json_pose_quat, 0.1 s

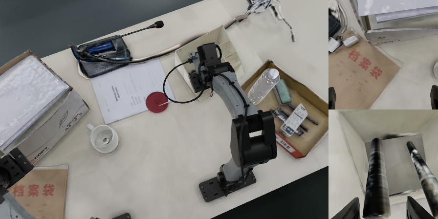R 373 -276 96, 34 -2 -94, 1 -100 3, 49. L 242 365 307, 41 14 -90, 33 -94 1, 94. Camera 8 9 1082, 30 -11 -95, -36 -93 0
{"right": {"position": [0.373, -0.276, 0.096], "rotation": [0.012, 0.985, 0.010, 0.171], "gripper": 0.049}, "left": {"position": [0.242, 0.365, 0.307], "rotation": [0.033, -0.962, -0.165, -0.217], "gripper": 0.094}}

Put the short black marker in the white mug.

{"right": {"position": [0.372, -0.271, 0.085], "rotation": [-0.003, 0.987, 0.025, 0.158], "gripper": 0.044}, "left": {"rotation": [0.034, -0.962, -0.165, -0.216], "gripper": 0.096}}
